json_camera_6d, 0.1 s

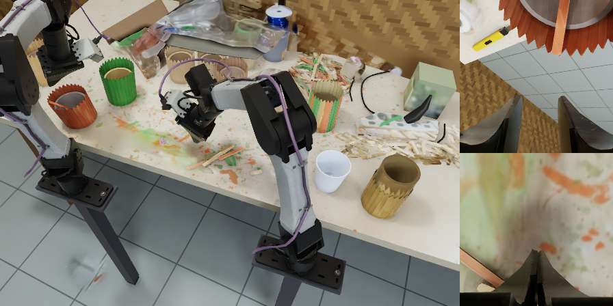R -100 -42 1054, -50 34 80, 35 -76 54, 0. L -499 -209 1012, -23 46 86, 47 82 -31, 28. Camera 852, 0 -62 -79
{"right": {"position": [-0.100, -0.042, 1.054], "rotation": [-0.793, -0.551, -0.260, 0.352, -0.763, 0.542], "gripper": 0.000}, "left": {"position": [-0.499, -0.209, 1.012], "rotation": [0.849, -0.335, 0.409, 0.475, 0.823, -0.312], "gripper": 0.028}}

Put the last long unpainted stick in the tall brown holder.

{"right": {"position": [-0.098, -0.043, 1.049], "rotation": [-0.735, -0.642, -0.219, 0.468, -0.714, 0.520], "gripper": 0.002}, "left": {"position": [-0.499, -0.209, 1.012], "rotation": [0.849, -0.335, 0.409, 0.475, 0.823, -0.312], "gripper": 0.028}}
